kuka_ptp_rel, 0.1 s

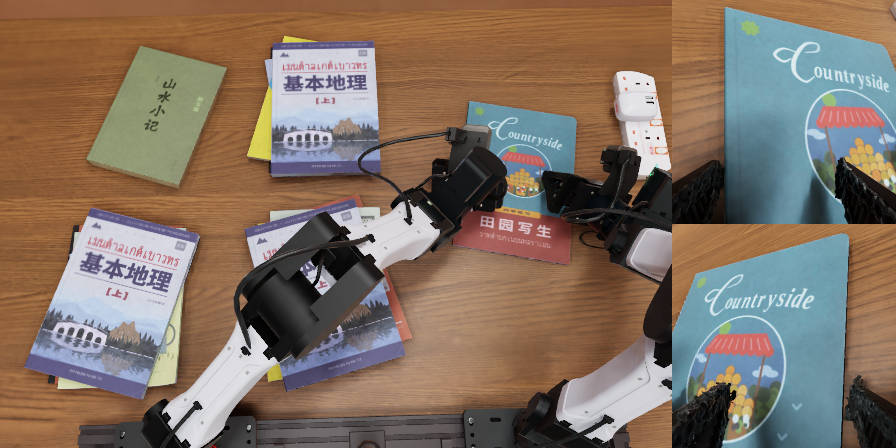R joints -29 110 41 18 -36 -3, 391 -357 27, 76 25 -60, -3 -91 -41, 63. L joints -52 140 94 7 -11 -35, 417 -215 25, 62 -48 -62, -32 -88 36, 63. Camera 32 35 897, 32 -1 -95, -3 -100 0

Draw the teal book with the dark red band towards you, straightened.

R: PTP_REL {A1 -0.95, A2 0.28, A3 0.55, A4 -2.35, A5 -1.48, A6 -2.81}
R: GRIP(62.8)
L: PTP_REL {A1 -1.27, A2 -0.55, A3 -0.88, A4 -0.11, A5 -2.58, A6 -2.04}
L: GRIP(62.2)
